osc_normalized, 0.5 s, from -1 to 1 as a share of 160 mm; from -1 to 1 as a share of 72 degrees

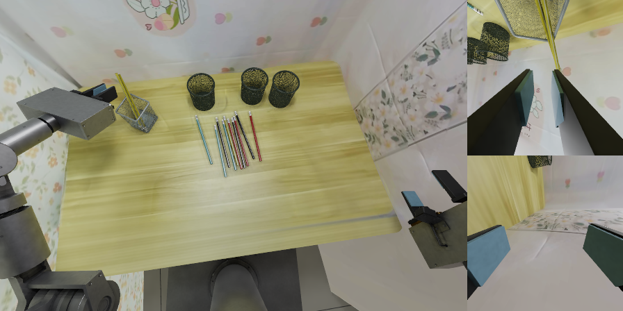R 311 -413 199, 94 -1 -35, 35 -2 94, 82. L 568 328 182, 81 -33 -49, 34 94 -7, 19. Camera 251 28 640, 30 -4 -95, -2 -100 3

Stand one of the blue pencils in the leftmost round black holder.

[0.000, 0.000, 0.000, 0.000, 0.000, 0.000, -1.00, -0.132, 0.048, 0.193, 0.000, -0.001, 0.001, 0.54]
